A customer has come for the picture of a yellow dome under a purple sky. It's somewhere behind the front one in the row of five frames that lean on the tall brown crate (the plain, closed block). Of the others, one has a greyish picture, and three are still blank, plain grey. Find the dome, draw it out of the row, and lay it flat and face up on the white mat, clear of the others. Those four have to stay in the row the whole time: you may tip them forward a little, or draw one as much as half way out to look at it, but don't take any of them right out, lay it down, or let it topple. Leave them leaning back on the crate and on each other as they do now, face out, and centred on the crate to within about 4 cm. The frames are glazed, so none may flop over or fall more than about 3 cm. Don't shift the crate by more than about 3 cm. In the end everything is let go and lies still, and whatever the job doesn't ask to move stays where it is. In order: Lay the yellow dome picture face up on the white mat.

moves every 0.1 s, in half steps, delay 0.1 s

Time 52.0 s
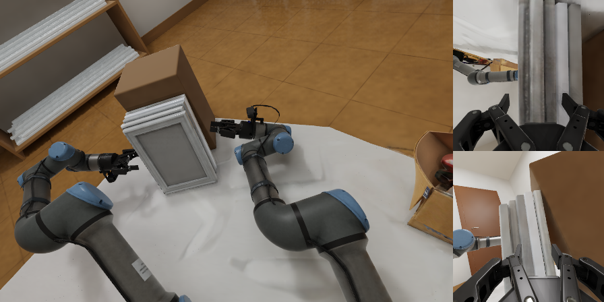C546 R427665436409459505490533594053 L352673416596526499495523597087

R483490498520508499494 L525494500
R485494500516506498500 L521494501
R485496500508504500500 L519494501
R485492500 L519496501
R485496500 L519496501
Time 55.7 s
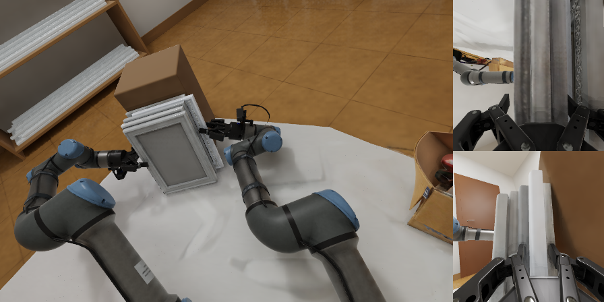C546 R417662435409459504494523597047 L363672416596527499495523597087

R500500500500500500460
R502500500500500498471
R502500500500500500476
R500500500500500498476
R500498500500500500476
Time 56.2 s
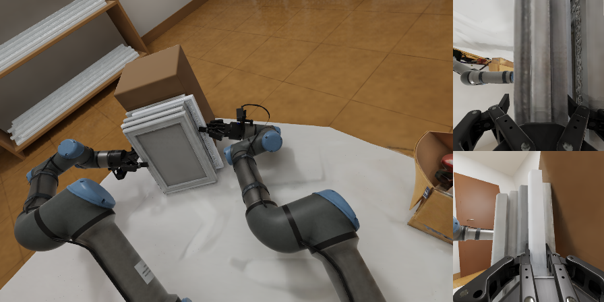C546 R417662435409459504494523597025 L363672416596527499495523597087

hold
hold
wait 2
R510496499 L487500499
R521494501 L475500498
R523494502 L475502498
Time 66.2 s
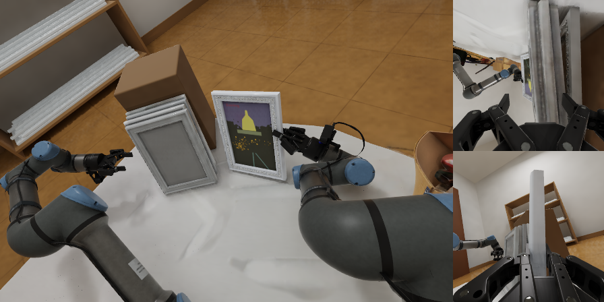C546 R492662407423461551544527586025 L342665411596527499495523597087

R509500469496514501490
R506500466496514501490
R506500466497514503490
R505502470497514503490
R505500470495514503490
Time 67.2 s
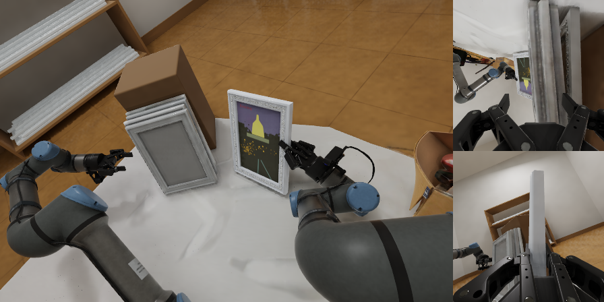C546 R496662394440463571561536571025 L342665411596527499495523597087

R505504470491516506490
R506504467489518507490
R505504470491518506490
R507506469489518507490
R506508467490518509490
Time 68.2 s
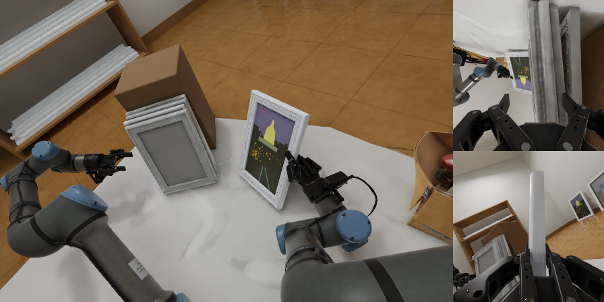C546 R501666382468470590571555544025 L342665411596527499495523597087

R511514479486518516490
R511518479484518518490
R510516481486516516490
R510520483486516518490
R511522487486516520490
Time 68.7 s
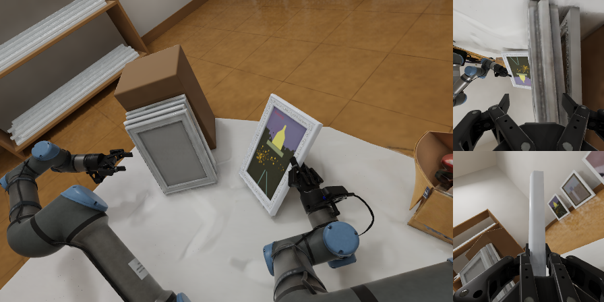C546 R504669378484477596569567527025 L342665411596527499495523597087

R511524487486516520490
R512522489486514518490
R512524489486512520490
R512528489487512522490
R510530489489512521490
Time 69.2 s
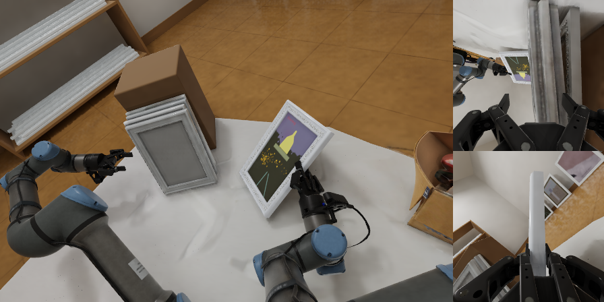C546 R508675375499487599559580511025 L342665411596527499495523597087

R510528489488512519490
R510530489488510519490
R508522490491508515490
R506524492492506517490
R506526492492506517490
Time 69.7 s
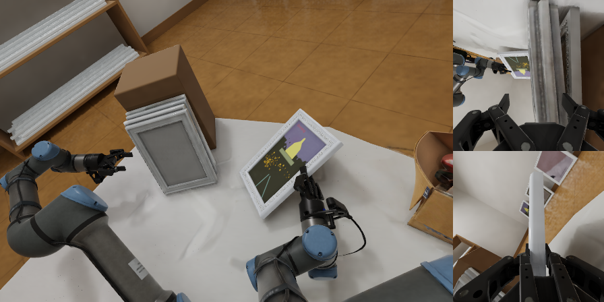C546 R510681374509495599548588500025 L342665411596527499495523597087

R510532491490508519490
R508530492492508518490
R509530494492506518490
R507532494492504518490
R507532496492504518490
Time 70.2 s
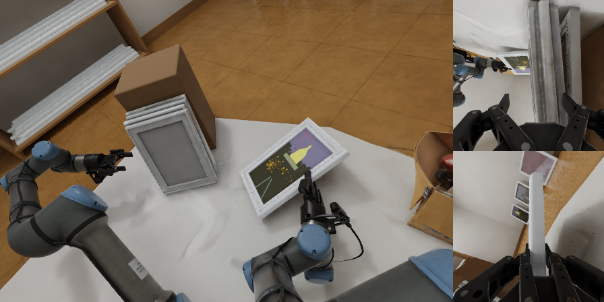C546 R513688372514503599534594492025 L342665411596527499495523597087

R507532496494504516490
R505526497495504514490
R503524497497502511490
R505522497495502512490
R504522499497502511490
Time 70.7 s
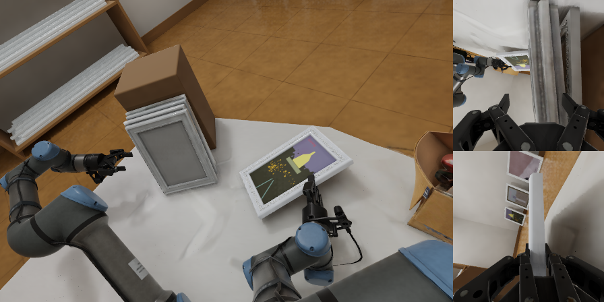C546 R515694371517509598524596487025 L342665411596527499495523597087

R503520497497502511490
R501518498496502509490
R500516498496500509490
R500514500498500507490
R500514500500500506490
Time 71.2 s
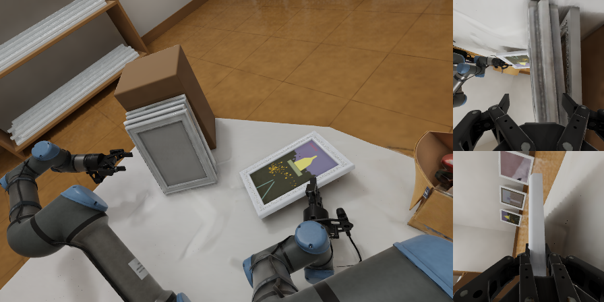C546 R516697371518513598516597484025 L342665411596527499495523597087

R500512500499500504490
R500510498499500504490
R500510498497500505490
R500510498
R500510498497500505490
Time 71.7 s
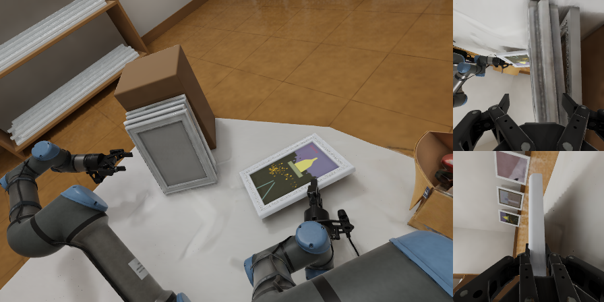C546 R516699370518515597512598483025 L342665411596527499495523597087

R500510498
R500508498499500504490
R498506500
R498506499
R498506499500500502490
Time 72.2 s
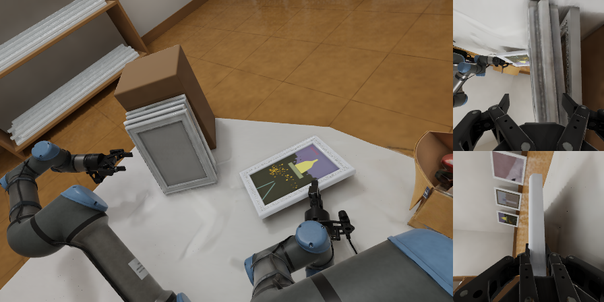C546 R516701370518516597510598482025 L342665411596527499495523597087

R500506498
R500508498499500504490
R500508498
R500508498
R498506499499500502490
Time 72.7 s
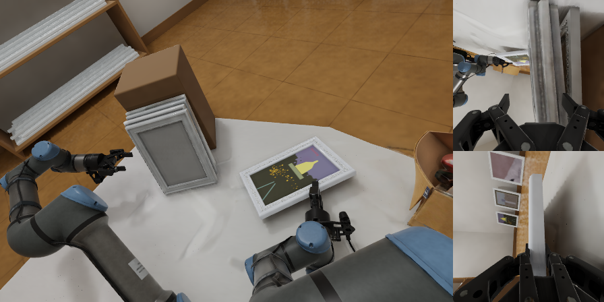C546 R517702370518516597508598482025 L342665411596527499495523597087

R498506499
R498508499499500504490
R498506499
R498506499
hold
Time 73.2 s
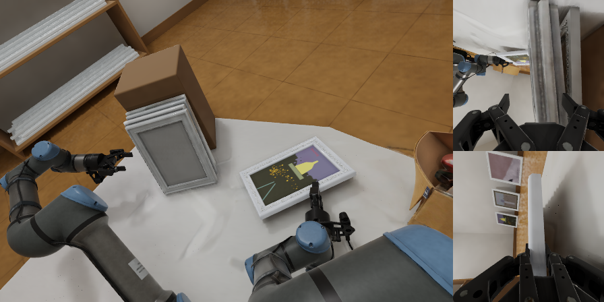C546 R517703370518517597506598482025 L342665411596527499495523597087

hold
hold
hold
R498506500496500499514
R499510504494500500508
R500510506483500496519
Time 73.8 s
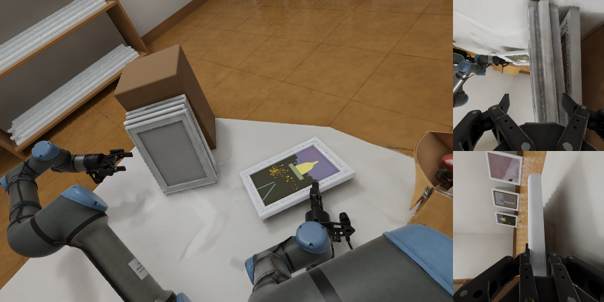C546 R517704370518519597507598480031 L342665411596527499495523597087

R498506509476500494513
R498506507467500492521
R500510506465500490513
R502516500462500489517
R503518495460500489506
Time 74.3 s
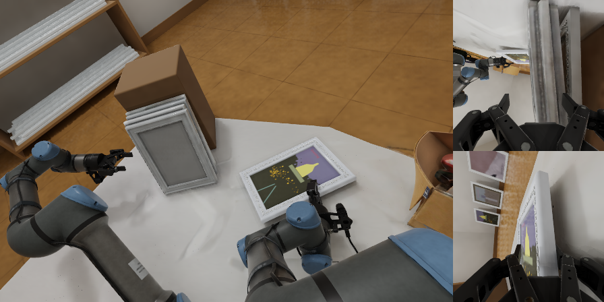C546 R517707371520541589513589457056 L342665411596527499495523597087

R506518484471500493505
R507510480483500496500
R509506471493500498500
R507500469
R505498478
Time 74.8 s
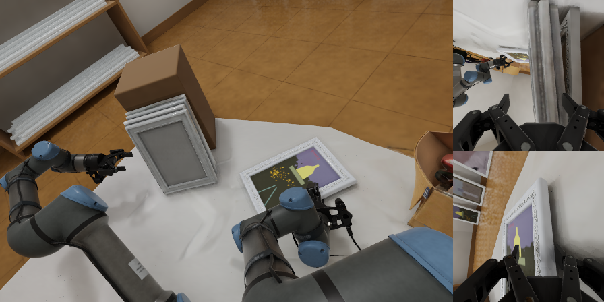C546 R518710366522553582516581444061 L342665411596527499495523597087

R503494481
R505494478
R505494480
R505480480
R504466476
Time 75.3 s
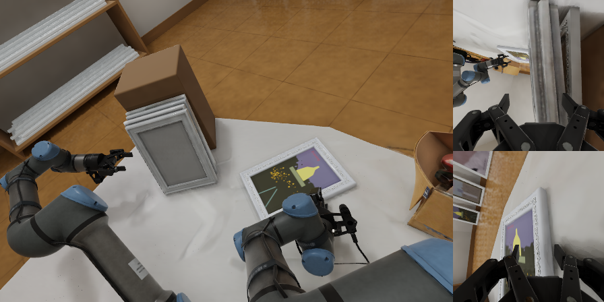C546 R519709362522552582516581444061 L342665411596527499495523597087

R507436469
R505418472
R505398480
R503392487
R500426494
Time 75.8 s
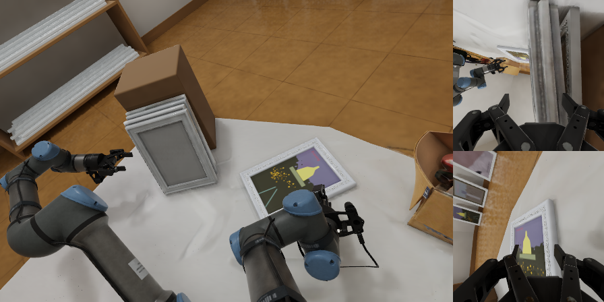C546 R521691356522553582516581444061 L342665411596527499495523597087

R500466498
hold
hold
hold
hold
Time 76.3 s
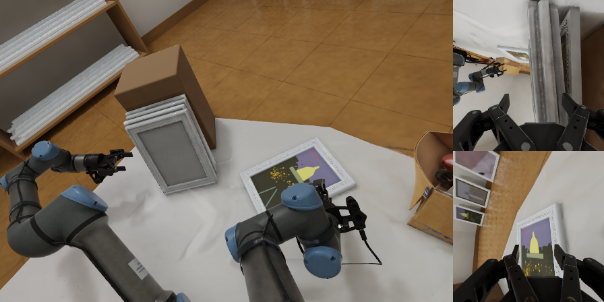C546 R521687355522552582516581444061 L342665411596527499495523597087

hold
hold
hold
hold
hold
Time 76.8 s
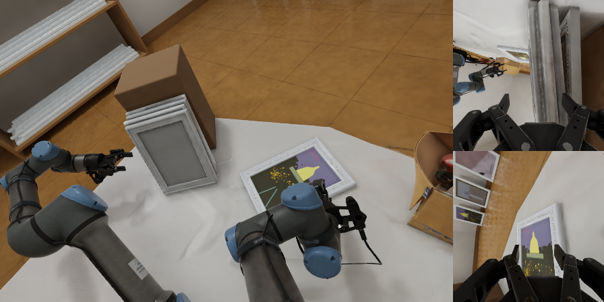C546 R521687356522552582516581444061 L342665411596527499495523597087

hold
hold
hold
hold
hold
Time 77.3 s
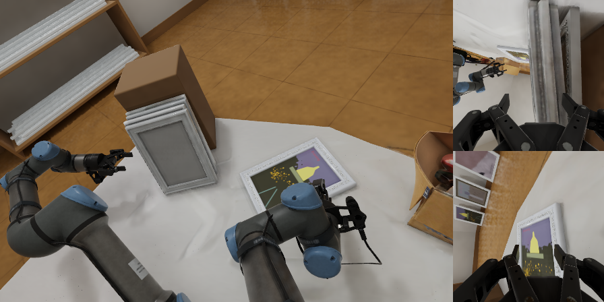C546 R521687356522552582516581444061 L342665411596527499495523597087

done
